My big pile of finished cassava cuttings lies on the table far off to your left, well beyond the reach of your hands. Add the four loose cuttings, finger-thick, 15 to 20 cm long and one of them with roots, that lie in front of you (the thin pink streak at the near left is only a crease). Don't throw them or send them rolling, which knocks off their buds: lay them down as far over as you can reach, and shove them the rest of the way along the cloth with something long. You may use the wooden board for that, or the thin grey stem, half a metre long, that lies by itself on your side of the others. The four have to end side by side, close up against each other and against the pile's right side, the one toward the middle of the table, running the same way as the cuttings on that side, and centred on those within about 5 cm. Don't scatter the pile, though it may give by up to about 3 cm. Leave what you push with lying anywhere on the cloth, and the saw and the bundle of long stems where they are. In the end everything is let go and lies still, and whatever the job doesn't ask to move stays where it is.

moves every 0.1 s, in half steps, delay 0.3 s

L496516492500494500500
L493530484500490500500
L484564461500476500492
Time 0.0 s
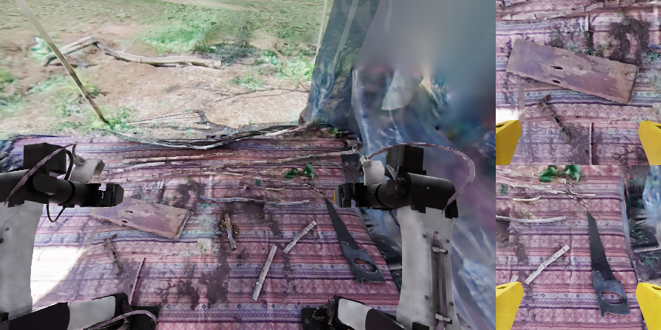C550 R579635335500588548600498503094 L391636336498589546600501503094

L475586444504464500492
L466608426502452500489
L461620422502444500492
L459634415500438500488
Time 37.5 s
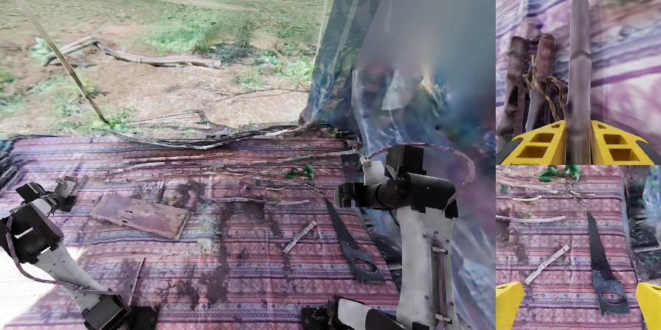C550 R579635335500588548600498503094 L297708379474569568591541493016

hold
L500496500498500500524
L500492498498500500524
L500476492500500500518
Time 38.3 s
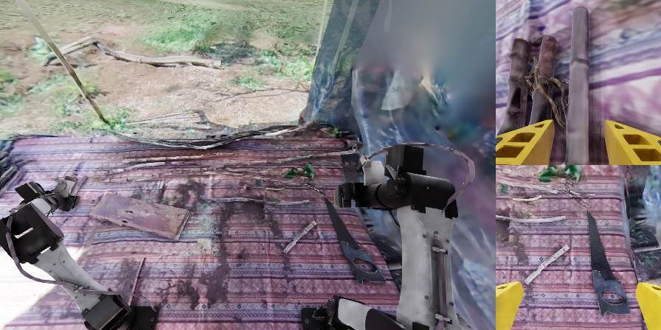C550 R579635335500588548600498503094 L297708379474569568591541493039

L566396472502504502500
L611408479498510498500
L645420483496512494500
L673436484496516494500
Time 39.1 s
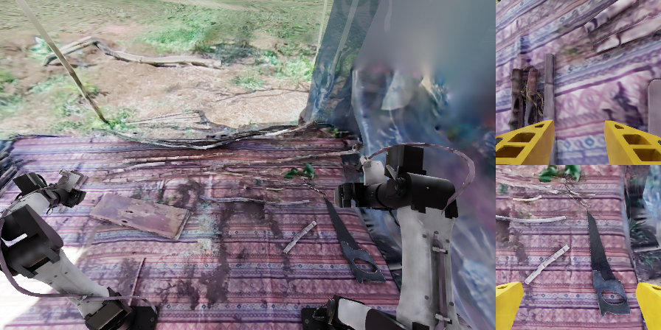C550 R579635335500588548600498503094 L322687374483570569591538484039

L665502452492506492505
L663500452494504494500
L661500451494504494500
L659502449492502492500
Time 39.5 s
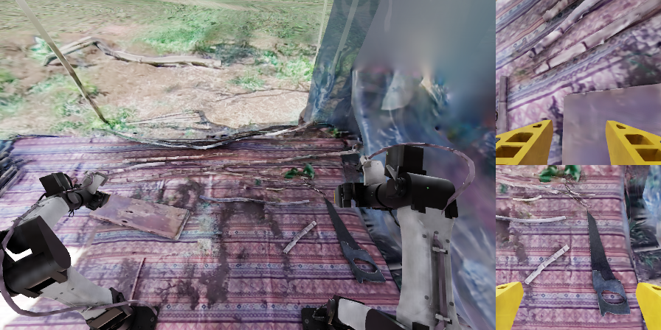C550 R579635335500588548600498503094 L352684369494573568591533473042

L655508447492500492500
L654512445490498491505
L650516443488498491505
L648516445488496491500
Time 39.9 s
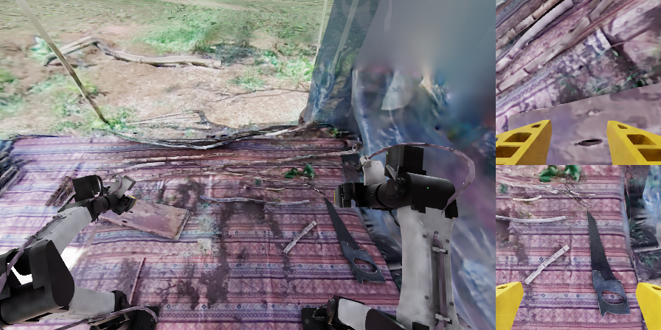C550 R579635335500588548600498503094 L382682364504573568588530463043

L644516444490494493500
L639518446490494493500
L633518446490492493500
L631518450490490495500
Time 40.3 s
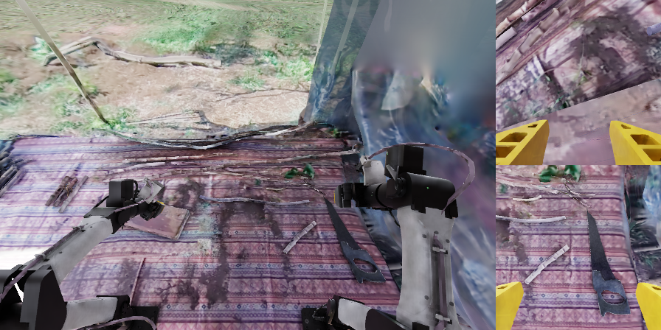C550 R579635335500588548600498503094 L412682358515575565585524453048

L633518454490490495500
L634514464492490496506
L636500472496492494506
L638496474498492494500
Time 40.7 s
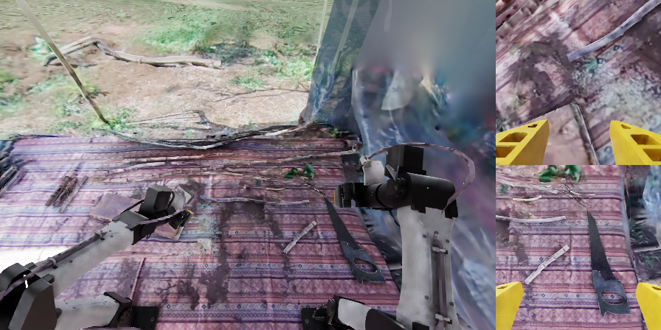C550 R579635335500588548600498503094 L441684349524576560581518444048

L640496474498494494500
L642500474498494494500
L642500474498496494500
L642500474498496494505
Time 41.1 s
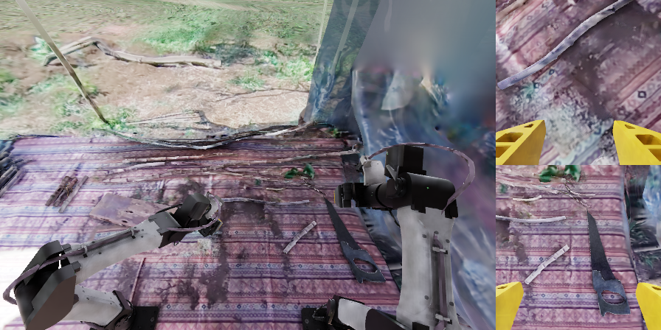C550 R579635335500588548600498503094 L469685343531578555578513438053

L644500474500498494505
L646500475500498494500
L646502473500500496500
L642502474500500496500
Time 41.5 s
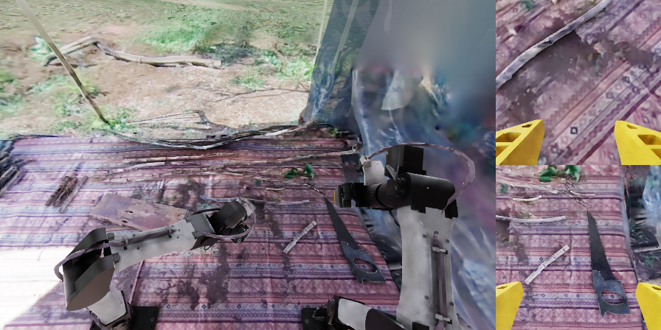C550 R579635335500588548600498503094 L497686337537578551574508433057

L640502476500502494500
L625502479500500494500
L613502481500500496500
L583504485
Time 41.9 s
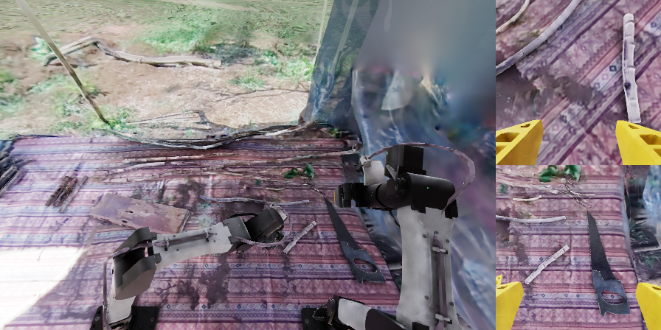C550 R579635335500588548600498503094 L524686332544577546570504428058

L559504489500498498500
L526504496
L508504502502494500500
L498506502502494502500
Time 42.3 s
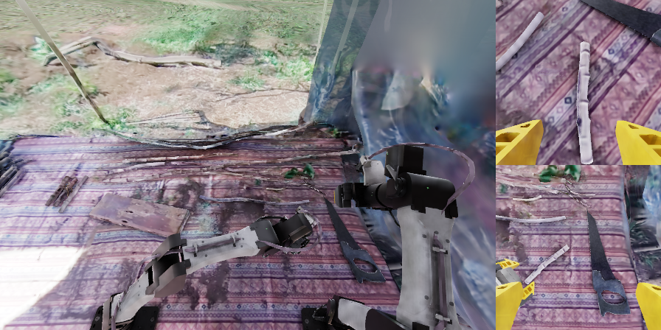C550 R579635335500588548600498503094 L544686328548576543567501425058

L496508500502494504500
L496508500502494504500
L494510500502494504500
L494510502502494504500
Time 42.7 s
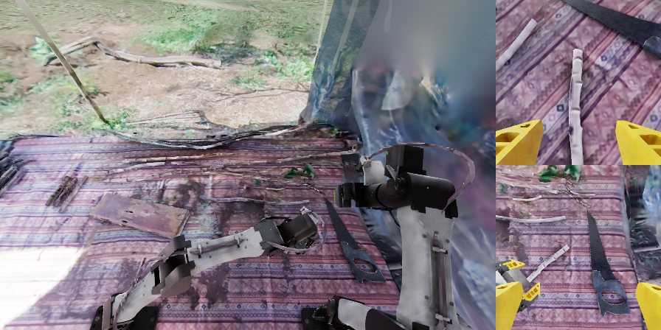C550 R579635335500588548600498503094 L547686328549576543567500425058

L494508502
L496506502
hold
L500496502
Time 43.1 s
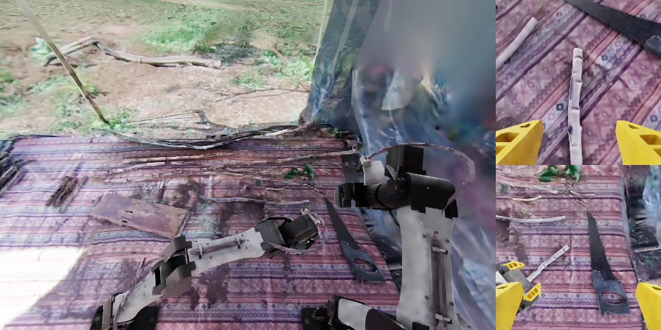C550 R579635335500588548600498503094 L546687328548576544568500426058

L500494500
hold
hold
hold
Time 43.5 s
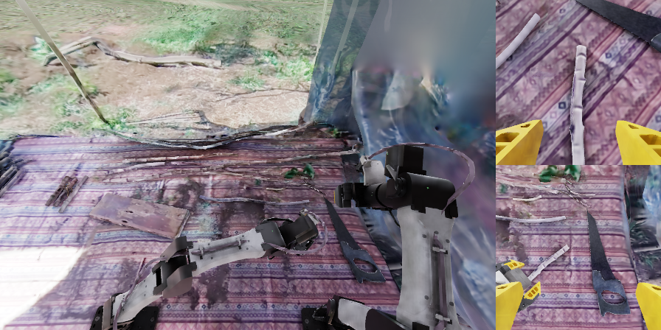C550 R579635335500588548600498503094 L546687328546576545569502427058

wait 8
L502514502
L504532504500504498500
L506572508500506500495
L498618508498508508495
L490626505495508512500
L484624501495508514500
L482604499495506514500
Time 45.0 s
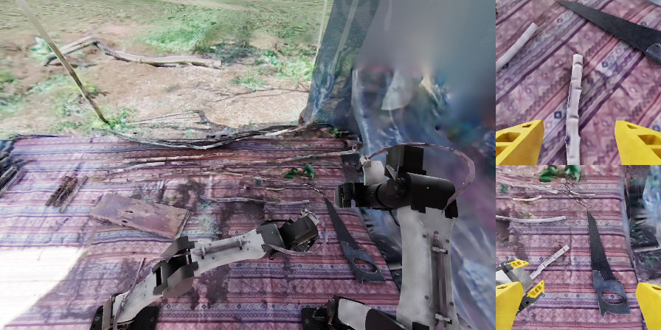C550 R579635335500588548600498503094 L549688329550573547569499427056

L484582501495504510500
L484562503495504510500
L484552503495504510500
L482548503497504510500
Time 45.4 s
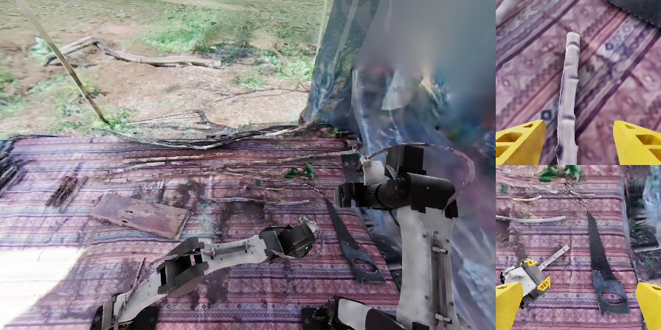C550 R579635335500588548600498503094 L549701329551573545567500426053

L482546503497502510500
L482546503497502510500
L482544503497502510500
L486540503498502508500
L490526505
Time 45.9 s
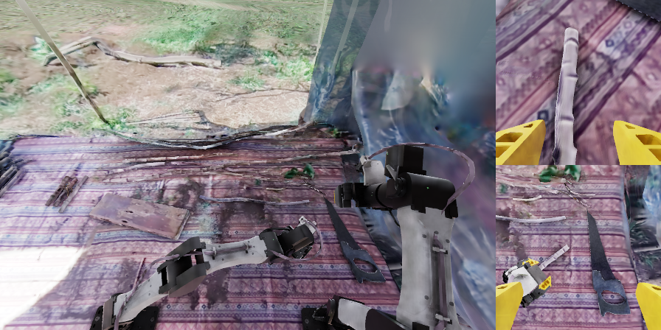C550 R579635335500588548600498503094 L549703328551574545567500425053

L496510504
hold
L502496500
L502496498
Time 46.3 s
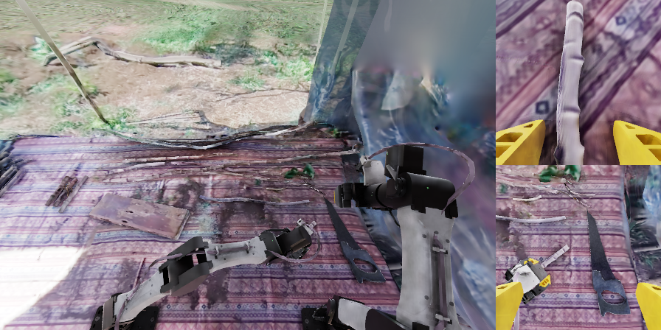C550 R579635335500588548600498503094 L547708329548576544566502425053

hold
hold
hold
hold
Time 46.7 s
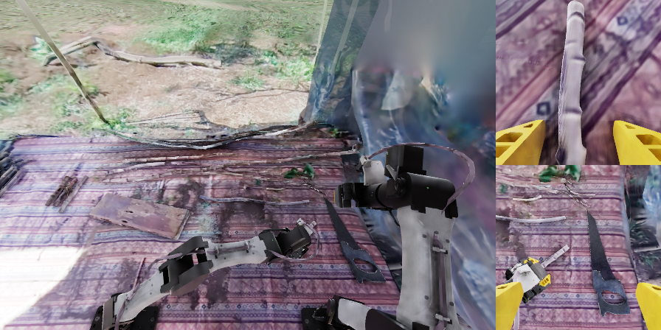C550 R579635335500588548600498503094 L547709329548576544566501425053

L500496500
L500496500
L500496500
L500496500
L500496500
L500496500
L500496500
L500496500
L500496500
L500496500500500500460
L500496500500500500460
L500496500500500500468
L500496500500500500484
L500496500500500500485
L500496500500500500485
